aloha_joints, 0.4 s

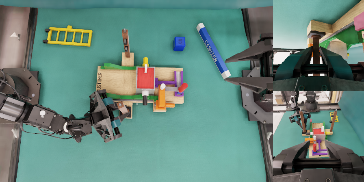R joints -6 -63 65 2 20 -2, 16 -215 248, 8 93 -37, 100 -8 1, 36. L joints -24 7 40 77 31 71, -63 53 67, 26 -66 -71, 93 36 1, 16. Camera -130 10 673, 22 0 -98, 0 -100 0
[-0.412, 0.119, 0.700, 1.338, 0.543, 1.243, 0.25, -0.100, -1.107, 1.134, 0.031, 0.342, -0.034, 0.57]

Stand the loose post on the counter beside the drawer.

[-0.233, 0.074, 0.772, 1.932, 0.152, 1.072, 0.00, -0.100, -1.107, 1.134, 0.031, 0.342, -0.034, 0.58]
